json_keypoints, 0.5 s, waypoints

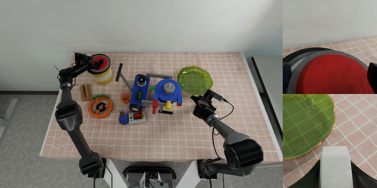R 359 -317 111, 57 -40 -72, -58 -82 0, 27. L 602 348 195, 78 -52 -34, -46 -85 24, 100. Camera -42 36 947, 47 2 -88, 1 -100 -2
{"right": {"points": [291.2, -268.8, 197.5, 372.7, -297.5, 110.9, 345.8, -335.5, 110.8]}, "left": {"points": [508.5, 410.2, 236.4, 574.4, 296.3, 209.8, 630.0, 399.1, 180.4]}}

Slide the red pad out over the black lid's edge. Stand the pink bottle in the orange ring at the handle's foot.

{"right": {"points": [278.4, -245.1, 277.9, 362.0, -282.2, 199.6, 351.6, -299.2, 199.1]}, "left": {"points": [508.4, 408.9, 237.2, 574.1, 294.8, 210.5, 630.0, 397.6, 181.3]}}
